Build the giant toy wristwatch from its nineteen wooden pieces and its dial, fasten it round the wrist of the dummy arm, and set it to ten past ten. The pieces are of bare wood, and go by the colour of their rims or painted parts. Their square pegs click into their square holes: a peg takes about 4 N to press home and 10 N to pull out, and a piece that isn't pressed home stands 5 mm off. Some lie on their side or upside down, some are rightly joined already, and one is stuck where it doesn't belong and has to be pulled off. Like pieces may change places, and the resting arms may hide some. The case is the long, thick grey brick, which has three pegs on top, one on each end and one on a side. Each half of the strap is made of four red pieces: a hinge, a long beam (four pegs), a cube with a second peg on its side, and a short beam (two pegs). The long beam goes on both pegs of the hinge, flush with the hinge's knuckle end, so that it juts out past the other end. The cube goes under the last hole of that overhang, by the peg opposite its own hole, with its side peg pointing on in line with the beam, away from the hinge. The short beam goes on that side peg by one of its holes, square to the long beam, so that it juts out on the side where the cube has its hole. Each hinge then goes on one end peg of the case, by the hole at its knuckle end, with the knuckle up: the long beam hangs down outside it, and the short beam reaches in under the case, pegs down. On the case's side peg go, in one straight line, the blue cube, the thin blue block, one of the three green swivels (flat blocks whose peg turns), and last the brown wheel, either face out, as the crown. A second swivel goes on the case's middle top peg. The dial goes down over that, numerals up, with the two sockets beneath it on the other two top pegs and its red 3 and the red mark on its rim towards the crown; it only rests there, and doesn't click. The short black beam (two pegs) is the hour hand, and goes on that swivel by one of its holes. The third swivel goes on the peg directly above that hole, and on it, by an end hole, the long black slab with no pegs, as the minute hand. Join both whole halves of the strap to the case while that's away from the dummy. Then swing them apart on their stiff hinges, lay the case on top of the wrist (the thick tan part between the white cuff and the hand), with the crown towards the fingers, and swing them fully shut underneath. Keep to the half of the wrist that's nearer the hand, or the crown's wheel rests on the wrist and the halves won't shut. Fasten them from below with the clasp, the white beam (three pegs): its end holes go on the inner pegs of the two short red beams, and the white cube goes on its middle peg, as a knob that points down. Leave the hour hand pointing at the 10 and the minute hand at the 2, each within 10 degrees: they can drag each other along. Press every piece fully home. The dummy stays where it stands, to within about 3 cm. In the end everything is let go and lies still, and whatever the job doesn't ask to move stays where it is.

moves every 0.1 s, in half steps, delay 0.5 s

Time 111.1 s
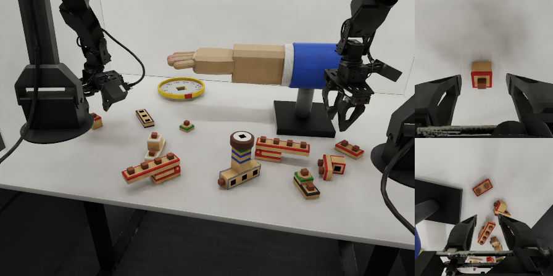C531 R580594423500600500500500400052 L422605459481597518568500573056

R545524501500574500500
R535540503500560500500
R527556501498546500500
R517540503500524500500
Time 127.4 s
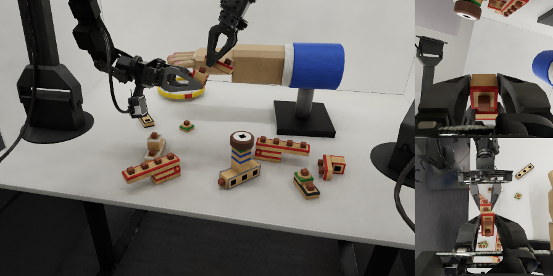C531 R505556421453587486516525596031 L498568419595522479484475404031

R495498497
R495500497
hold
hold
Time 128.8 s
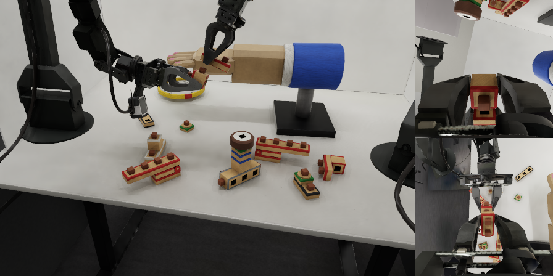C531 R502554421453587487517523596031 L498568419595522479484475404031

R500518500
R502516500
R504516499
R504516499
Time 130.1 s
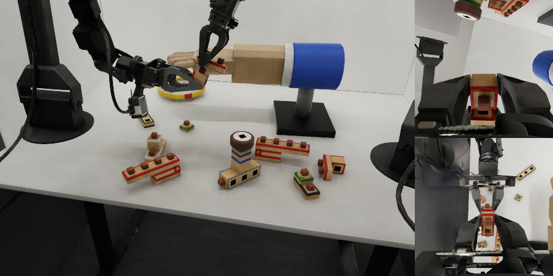C531 R501556421457589486515522596031 L498568419595522479484475404031

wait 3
R500500502500502502490
R502504500498504502490
hold
R500500502
hold
R500498502
R500500502
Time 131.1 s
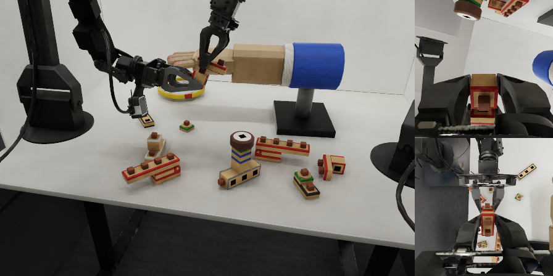C531 R501557420457589486516523596031 L498568419595522479484475404031

hold
R502502502
R505504503
R499502504
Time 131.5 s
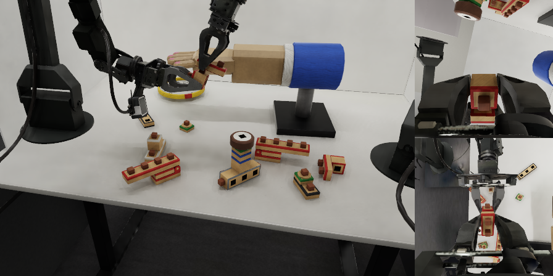C531 R501557420456589486516523596031 L498568419595522479484475404031

R493500504
R494500499
R493498495
R497500496
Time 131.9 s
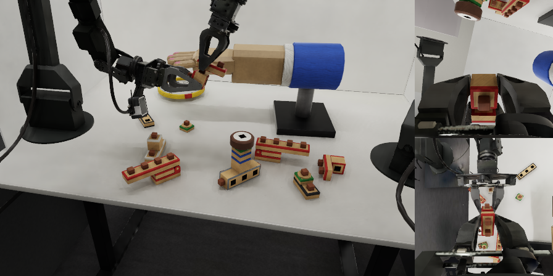C531 R501558420456589486517524596031 L499568418595522478484475404031

R503502493
R502502498
R500502502
R500500502
R498498500
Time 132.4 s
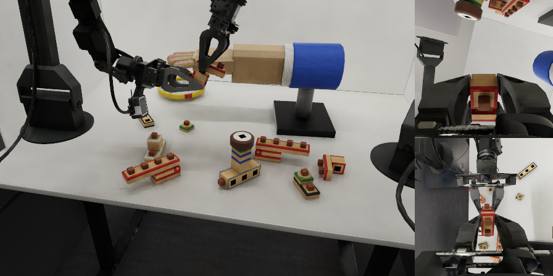C531 R501558420456589486517524596031 L499568418595522478484475404031

hold
hold
hold
hold
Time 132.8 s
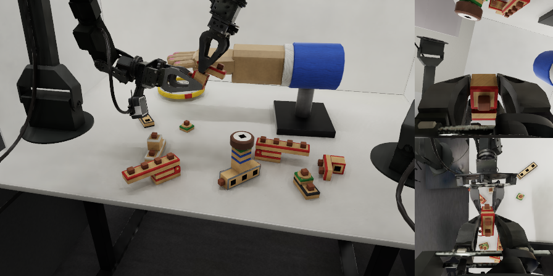C531 R501559420456589486518524595031 L499568418595522478484475405031

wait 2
R497506496 L500498502
R496514491498498502490 L503494504
R495522487494498501490 L504492507502498498490
R494528483492498500490 L504488509
R496530480491498496490 L504486511503498495490
R494530481494496493490 L506484511505498493490
R494526481497498495490 L506484511503498493490
R496528478499500496490 L506484511503498495490
R494524481498498498490 L507484513503496495490
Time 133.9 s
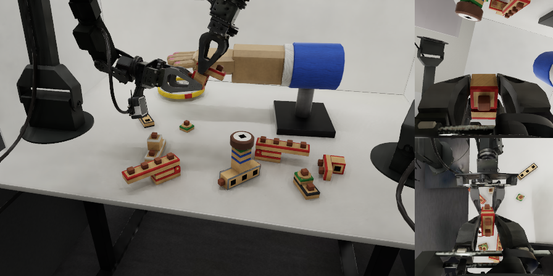C531 R500560420455588486517524596031 L499568418595522478484475405031

R494524481494498501490 L506484511503498493490
R496524480491496498490 L506482511503498493490
R496524482493496495490 L507482513501498494490
R497516486495498495490 L506486509
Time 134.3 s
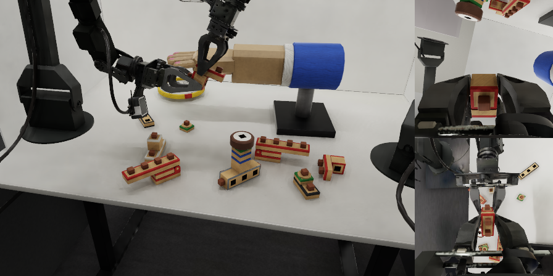C531 R500560420455588487517523596031 L498568418595522478484475404031

R500510490 L503490505499498496490
R501506494495498497490 L503494504
R499506494 L503494505
R499502496498500500490 L501498504500498500490
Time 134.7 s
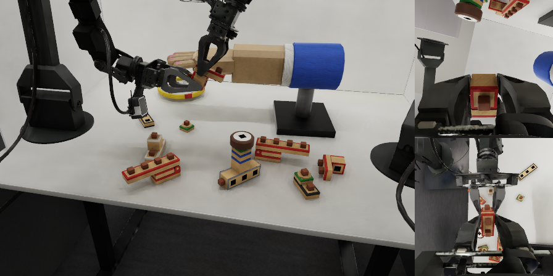C531 R500560420454588487517523596031 L498568418595523478484476404031

R502500500 L500500502
R502496502 L500502500
R502496502
R502492502
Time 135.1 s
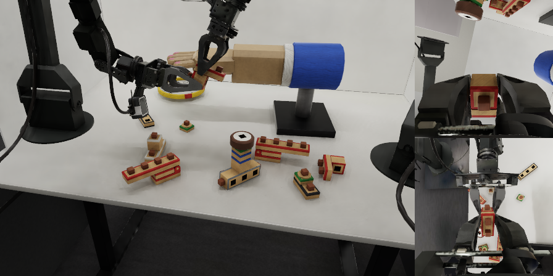C531 R500560420455588487517523596031 L499568418595522478484475404031

R502492502 L498504500
R502494502 L498504498
R502494502 L496504501
R502494502 L496504501
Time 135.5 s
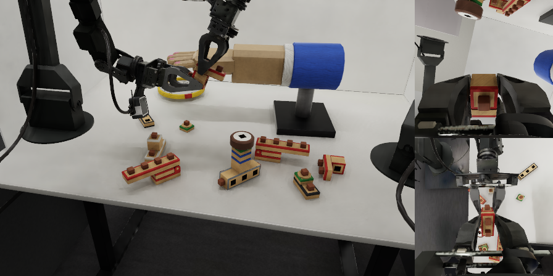C531 R500560420455588486517524596031 L499567418595521478484475405031

R500494500 L496506503
R500494502 L496506501
R500496500 L496506501
R500496502 L496506501
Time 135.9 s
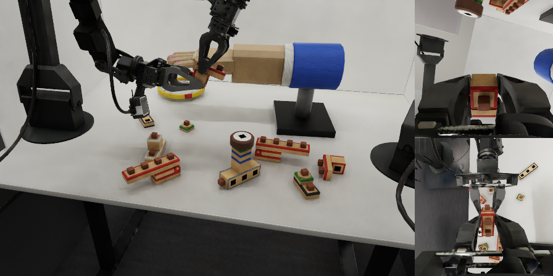C531 R500559420455588486516524596031 L499567418595520478484475405031

R502496502 L496506503
L496506501
R498502500 L496508501
R496508499 L496508501
R498506500502502502514 L496506503
R498504500502502502512 L496506503
R498506498500502500510 L498506500
R500506498 L501502496
R502506498
R502504498
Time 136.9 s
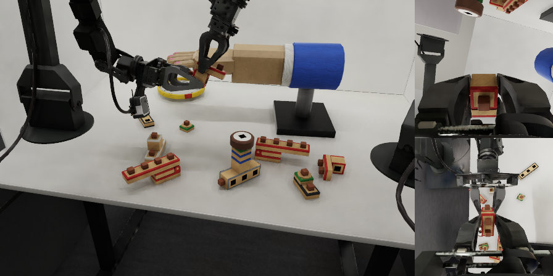C531 R500559420455588486517524596032 L499567418596520479484476404031

hold
hold
hold
hold
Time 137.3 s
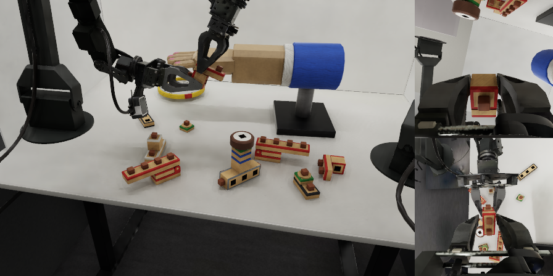C531 R500559420454588486517524596042 L499568419595522480485476404031

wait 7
R500502500498494488500
R504502501495492475500
R503506504493488467500
R503508505495488464500
R504508507495488464500
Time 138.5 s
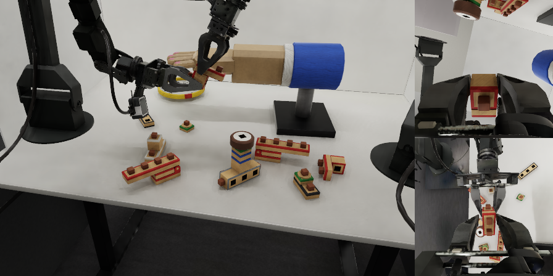C531 R500559420455588486517524596042 L499568419595522479485475404031

R504506507494488462500
R499512504497490476500
R498516502498494488500
R497516505
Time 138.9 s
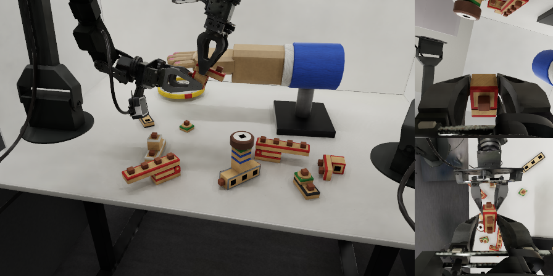C531 R501560419471594481516524596042 L499568419595522479485475404031

R497516505
R496516503
R496518501
R500520498
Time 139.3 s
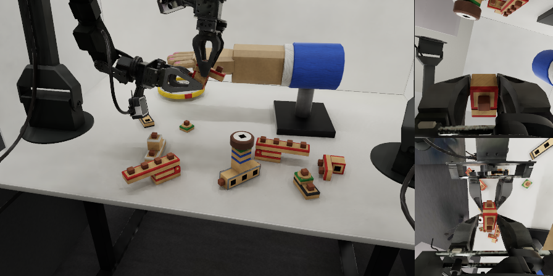C531 R502561418487597477515525596042 L499568419595522479485475404031

R499520496
R500518498
R500516498
R502514500
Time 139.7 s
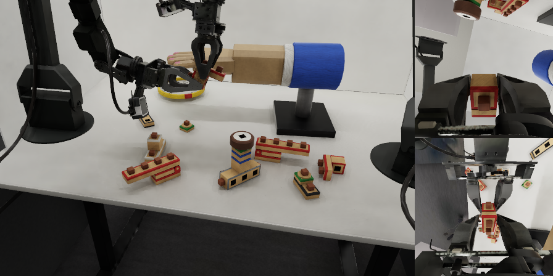C531 R501562419487597478515524596042 L499568419595522479485475404031

R502512500
R502510500
R502512500
R502508500
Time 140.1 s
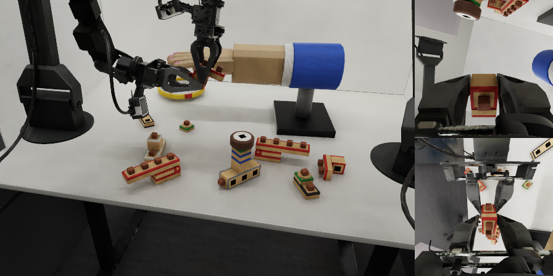C531 R501563419487597478515524596042 L499568419595522479485475404031

R502506500
hold
R500500500500500500460
R500500500502500500460
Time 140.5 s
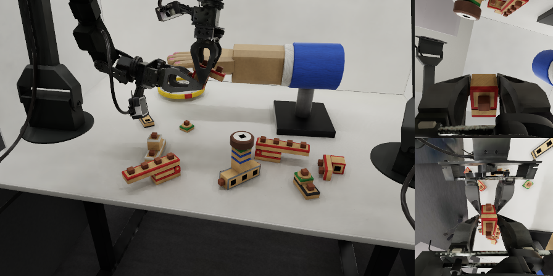C531 R501564419487597478515524596042 L499568419595522479485475404031

R500500500500500500469
R500500500500500500470
R500500500500500500470
hold
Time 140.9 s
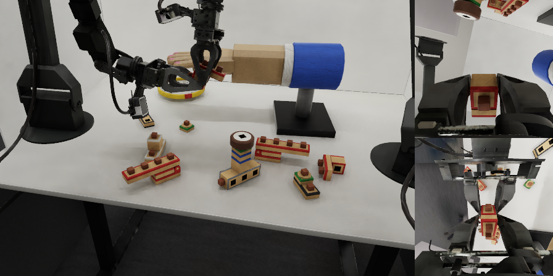C531 R501565419488597477515525596031 L499568418595522479485476404031

hold
hold
hold
hold
L500498500500502500522
L500500500498502500522
L500500500500500502519
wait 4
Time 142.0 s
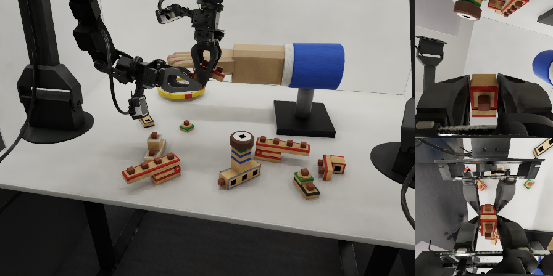C531 R501565419488597477515524596031 L499568418595522479484475404049

R512490500 L475494505
R525480501 L451488510
R538464496502502500490 L462494516504502511500
R548446496504506501490 L487504515509504523500
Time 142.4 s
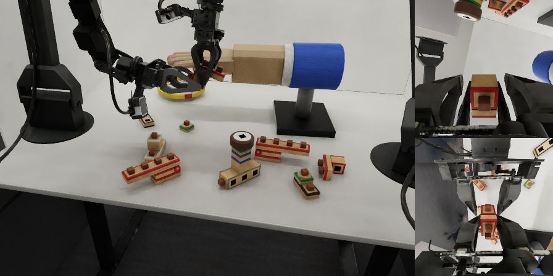C531 R501565419488597477515524596031 L499568418595522479485475404052

R554436485506508501490 L532516506515508534500
R556434472506510499490 L560524502518510537500
R554434462506512499490 L577526496520512539500
R552436457504514499490 L582526500520510539500
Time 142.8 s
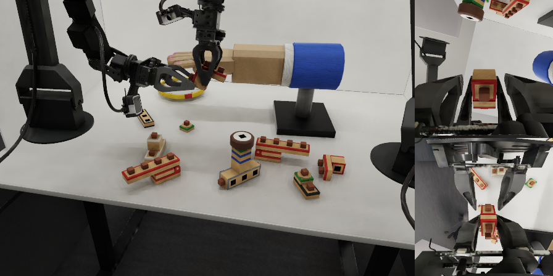C531 R503564417489596476514525596031 L493567420595524479485475404052

R552438455504514497490 L582526503520508539500
R552440455505514497490 L583524505522508536500
R552444453505514497490 L583524505522508536500
R551450449505512497490 L583526507522510538500
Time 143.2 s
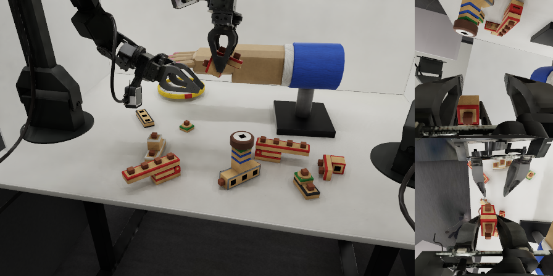C531 R511554412489597479517523596031 L501571419585546476485478404052

R552454446505514497490 L583528505520510539500
R552458444505514497490 L583528505522512538500
R553462442503514495490 L585526505524512536500
R551464440503512495490 L585524505524514536500
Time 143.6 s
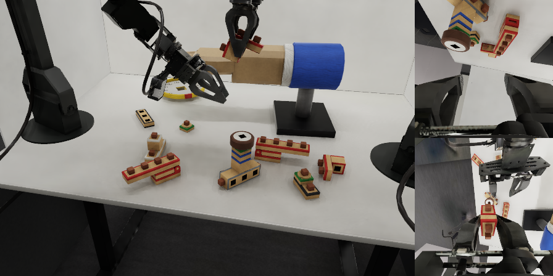C531 R520544404489598482525520595031 L515576418570567478485484403052

R551468440503512495490 L585524507522514536500
R553472440505512495490 L585522507522514538500
R555480440505514493490 L585522507522514538500
R555486440503514493490 L585522505522514538500
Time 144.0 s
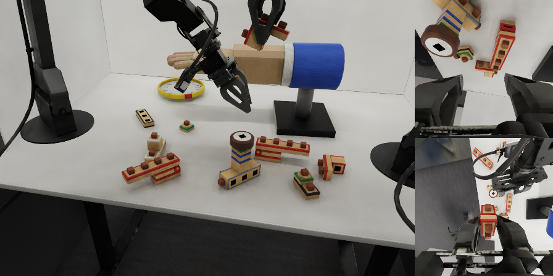C531 R529536394489598486532517593031 L529581417550585482484488402052

R553490442503514493490 L587522505522514536500
R552494444503514493490 L585522505520514537500
R542498455503512493490 L569534506516510527500
R533500463501510494490 L552544506512508518500
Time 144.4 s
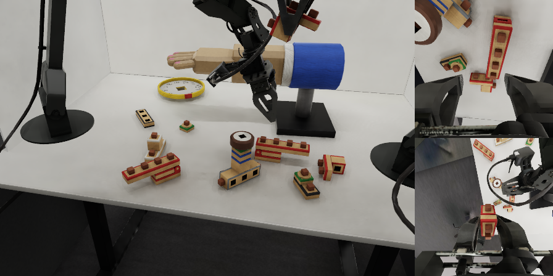C531 R538530383490599489539514591031 L543587417527596488481493402052

R518504480499506496490 L531526510510504508500
R507504494 L518504509506502501500
R501506504 L512488510
R499506504497504495490 L512486508
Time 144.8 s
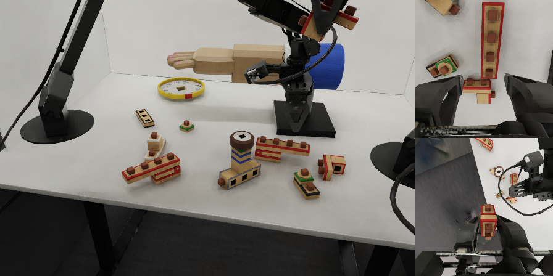C531 R547527373491599493546511588031 L556593416503600496475497403052

R497504505 L510486508
R497504507 L509486506
R497504505 L507488505
R499502504 L507490503
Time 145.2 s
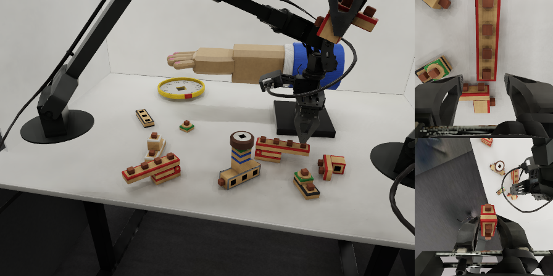C531 R550527370491599494547510588031 L558599416498600498474498404052

L507490503
L504492501
L502492502
L500496500
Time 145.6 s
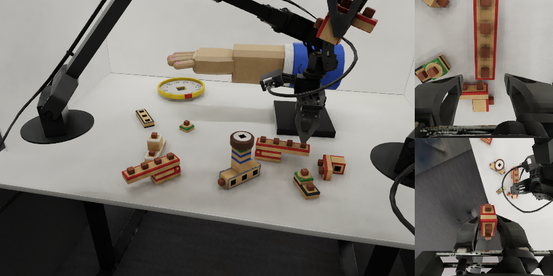C531 R550528370493599493548510587031 L559598417499600499474499404052

L500496500
L500496500
L500496500
L500496500
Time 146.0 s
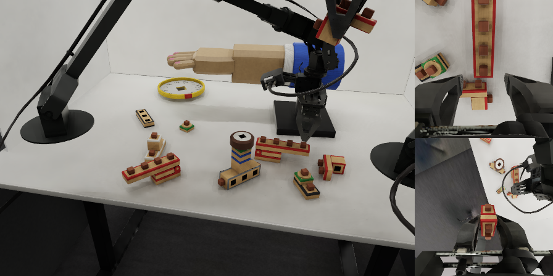C531 R550528370493599493549510587031 L560597417500600500473500404052

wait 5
L498520500
L498536500
L496546503
L492540502
L490546500497500507500
L492546500497500507500
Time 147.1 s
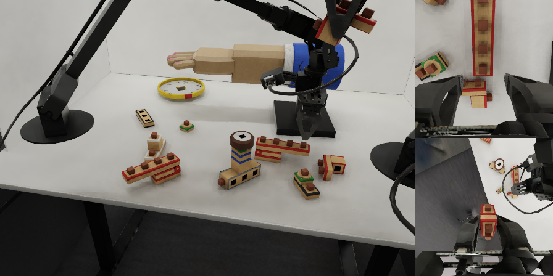C531 R550528370493599493549510587031 L560597417500600500473500404052

L492546500497500507500
L494542499
L494538501
L494534501
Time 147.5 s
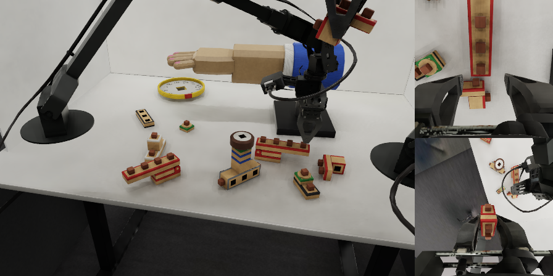C531 R550528370493600493549510587031 L561600417502600501473501404052

L492534502
L492536502
L492534502
L490530500
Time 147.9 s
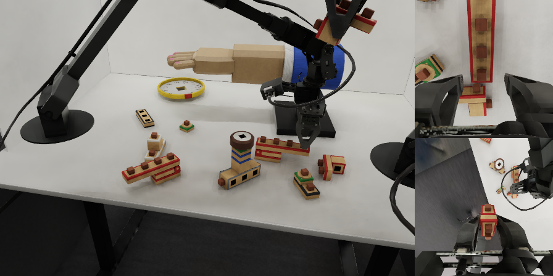C531 R550528370493600493549510587031 L561604417501600500473500404052

L490526500
L490524500
L490524500
L490526500
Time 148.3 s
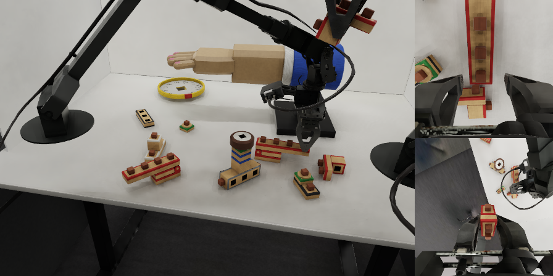C531 R550528370493600493549510587031 L561605417502600500473501404052

L492518502
L495510503500498502460
L496506503500498500460
L498502500500500500462
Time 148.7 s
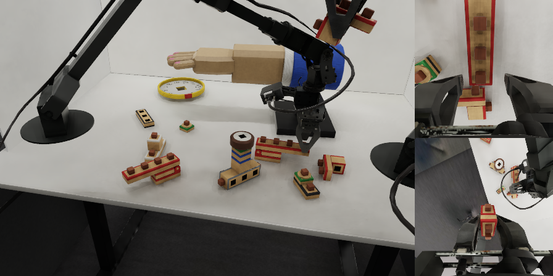C531 R550528370493600493549510587031 L561606417501600500473500404052

L498502502500500500470
L498502502500498500470
L499500504500498500470
hold
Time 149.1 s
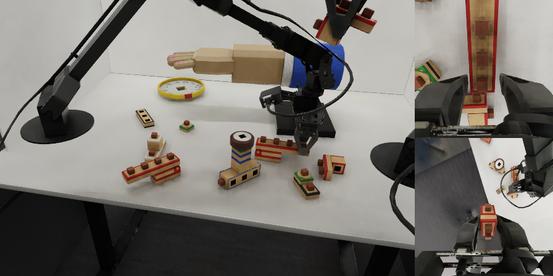C531 R550528370493600493549510587031 L560609417500600500473500404031

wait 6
L496476501
L492452502
L464424503
L444400505
L425396503500504492490
L411406504498506492490
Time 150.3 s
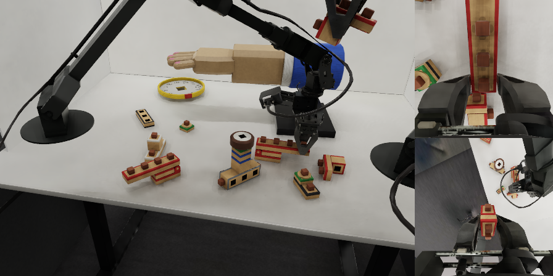C531 R550528370493600493549510587031 L559609417498600499474499403031

R486518511499504506490 L413414502480512482490
R472538522498512511490 L414420499462518473490
R455568540493522516490 L427430501448518468490
R445588548490526518490 L436438499442518465490
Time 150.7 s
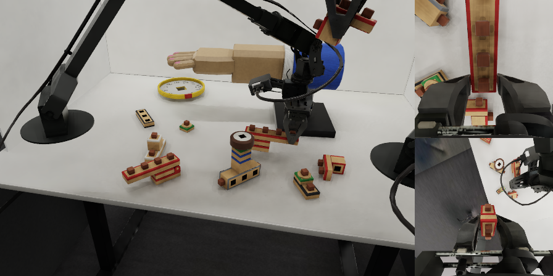C531 R550528370493600493549510587031 L549598419497600499475498403031

R440598553490530520490 L445444491439520463490
R438600554490532522490 L449444488439522463490
R438600554490532522490 L449444490437522464490
R438600554488532523490 L449444492437522464490
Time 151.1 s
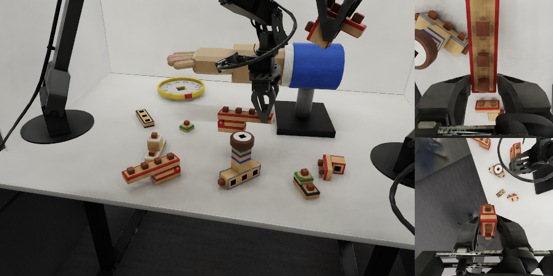C531 R545532374486599493553513584031 L532586421508598480464484408031

R439600551488532523490 L451452488436522466490
R440600553491532524490 L452456487438522468490
R440596553490530522490 L468468476452520473490
R440594555490530522490 L484480471463514479490
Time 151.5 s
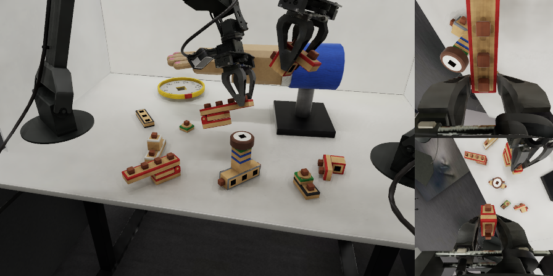C531 R534548385472596492565525572031 L521577421522581445446463424031

R448568556491524518490 L499490476479508488490
R458542556495520513490 L502494481489504494490
R479516535498510509490 L506498489495502497490
R490502518501504506490 L506498491
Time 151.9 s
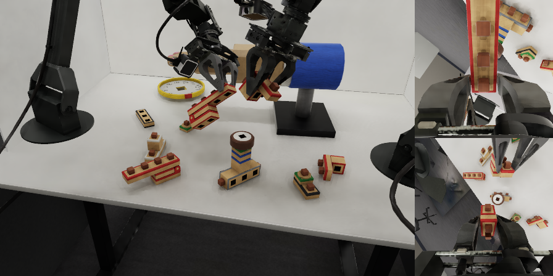C531 R522565395457590494572539557031 L511570419526552418430452447031

R497496505 L507498493
R498494502 L507496493
R500494500 L505500493
R498494500 L505500495
